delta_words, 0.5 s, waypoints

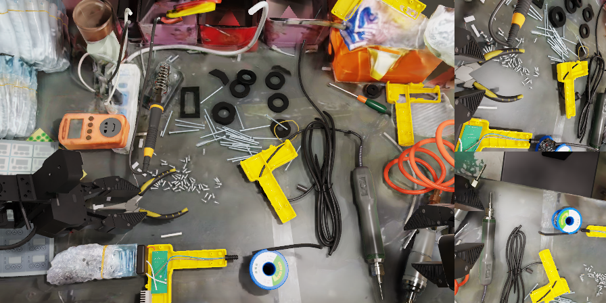R 269 544 64, -20 98 7, -11 -10 99, 44. L -167 681 153, 59 78 19, 33 -2 -94, 39. Camera 749, 0 94 35, 100 0 0

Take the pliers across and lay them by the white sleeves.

R right 0 close 1 L left 47 down 18 away 24 cw 7 close 39
